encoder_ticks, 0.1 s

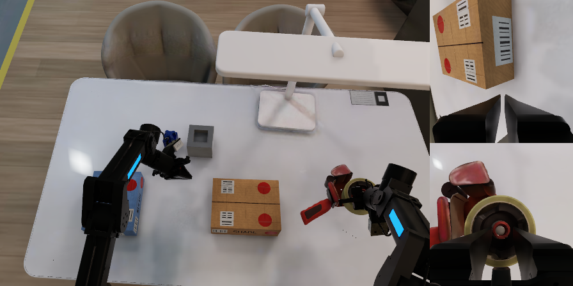R joints -25 113 68 -16 -6 148, 416 -431 204, 45 -10 -89, 9 -98 16, 24. L joints -6 165 135 -59 46 1, 493 76 117, -10 -70 -71, 7 70 -71, 0. Camera 67 -26 1104, 49 2 -87, 3 -100 -1
1759,3332,2819,1869,1984,3734,24,1980,3929,3585,1375,2573,2057,0

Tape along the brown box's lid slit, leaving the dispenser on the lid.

1818,3199,2785,1852,2002,3534,0,1980,3929,3585,1375,2573,2057,0
